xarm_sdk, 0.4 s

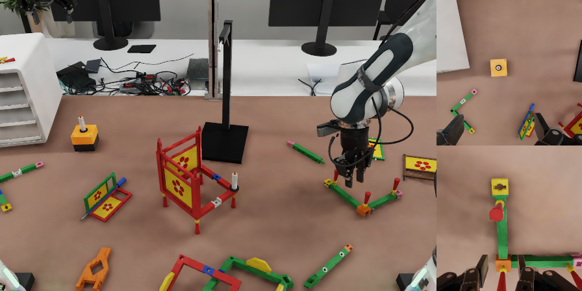R 335 -411 82, -25 -14 -96, 49 -87 0, 38. L 558 450 466, 9 -3 -100, 1 -100 4, 84. Camera -502 0 817, 81 -1 -59, 0 -100 1
right.set_servo_cartesian([334.9, -411.3, 81.6, 180.0, 16.6, 29.3])
right.set_gripper_position(382)
left.set_servo_cartesian([557.7, 450.4, 466.4, 177.9, -5.1, 0.6])
left.set_gripper_position(846)

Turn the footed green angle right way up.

right.set_servo_cartesian([322.9, -415.7, 42.0, 180.1, 16.9, 29.3])
right.set_gripper_position(377)
